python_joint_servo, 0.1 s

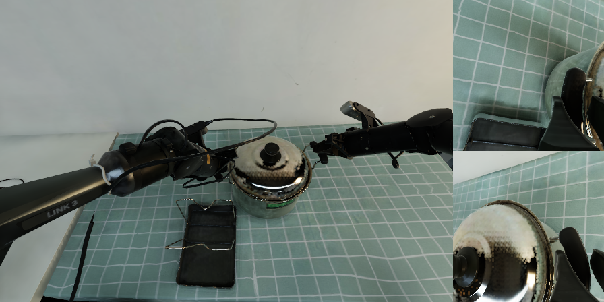R joints -3 91 -56 56 42 -43, 382 -214 154, 49 50 -71, 14 -85 -51, 27. L joints -37 91 -63 16 35 -64, 333 73 155, 50 -21 -84, 14 -94 32, 28. Camera 16 30 573, 67 3 -75, -1 -100 -5
right.servo_j([-0.054, 1.593, -0.971, 0.974, 0.727, -0.748])
right.gripper.move(0.027)
left.servo_j([-0.652, 1.580, -1.092, 0.284, 0.611, -1.110])
left.gripper.move(0.028)

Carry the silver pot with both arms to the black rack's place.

right.servo_j([-0.061, 1.588, -0.954, 0.971, 0.706, -0.739])
right.gripper.move(0.047)
left.servo_j([-0.652, 1.599, -1.084, 0.307, 0.555, -1.121])
left.gripper.move(0.046)
